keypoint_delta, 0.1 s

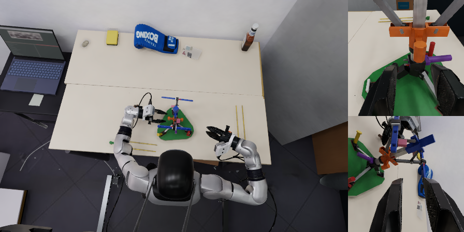R 162 826 227, -83 27 49, 2 -86 51, 22. L -35 960 332, 97 24 -7, -7 0 -100, 36. Camera 1079, 1 94 33, 100 -1 0

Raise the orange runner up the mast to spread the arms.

R500500500500504498500496502 L509500498499489489503490498
